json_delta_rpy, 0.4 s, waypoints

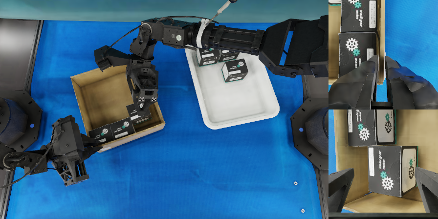R 58 77 75, -60 19 -77, 79 30 -54, 68. L -61 174 78, 24 -61 -76, -94 -35 -1, 6. Camera -137 -4 687, 28 1 -96, 3 -100 -1

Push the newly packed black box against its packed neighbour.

{"right": {"position": {"x": -28.9, "y": -8.8, "z": 1.1}, "rotation": {"roll": -5.1, "pitch": -1.9, "yaw": 3.6}, "grip": 1.00}, "left": {"position": {"x": 0.1, "y": -0.1, "z": 0.0}, "rotation": {"roll": 0.0, "pitch": 0.1, "yaw": 0.1}, "grip": 0.03}}
